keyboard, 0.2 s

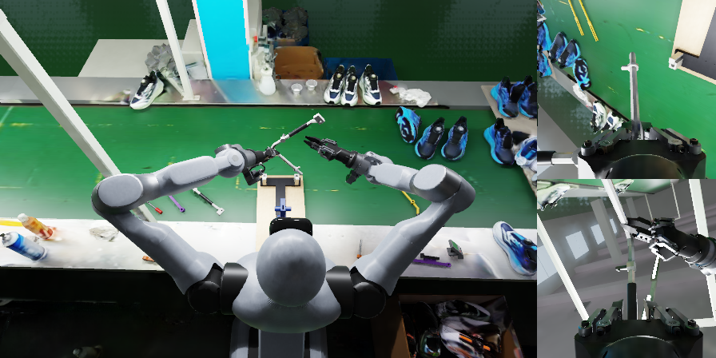R 136 870 733, -91 -23 34, -27 -31 -91, 29. L 26 968 743, 54 60 58, -73 68 -2, 12. Camera 1330, -1 84 54, 100 1 0

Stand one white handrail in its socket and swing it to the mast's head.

R> d3 f6 s1 q1 l3 L> a9 r2 w3 i3 j2 x12
